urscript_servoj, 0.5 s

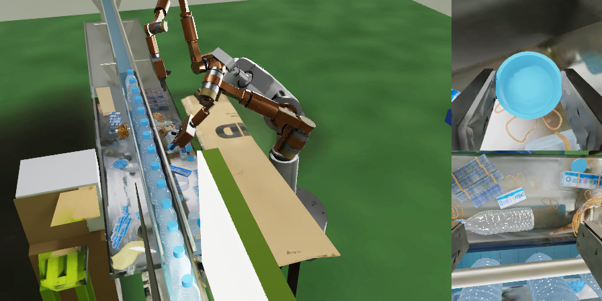R joints -40 -70 122 -119 -4 -70 63, 570 -268 275, -12 18 -98, 18 97 15, 57. L joints 105 -98 -135 -101 121 -45 64, 619 -51 77, 55 -33 -77, -51 -86 1, 30. Base. Camera 1172 1592 1222, -37 -74 -56, -89 45 0
servoj([-0.7035, -1.2264, 2.1377, -2.0815, -0.0696, -1.2282, 1.1031]) # right
rq_move(82) # right
servoj([1.8380, -1.7043, -2.3583, -1.7652, 2.1075, -0.7825, 1.1108]) # left
rq_move(163) # left
set_base([0.000, 0.000, 0.0000])

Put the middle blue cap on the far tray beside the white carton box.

rq_move(86) # right
servoj([1.7671, -1.6446, -2.4090, -1.7767, 2.0036, -0.7908, 1.2123]) # left
rq_move(198) # left
set_base([0.000, 0.000, -0.0002])
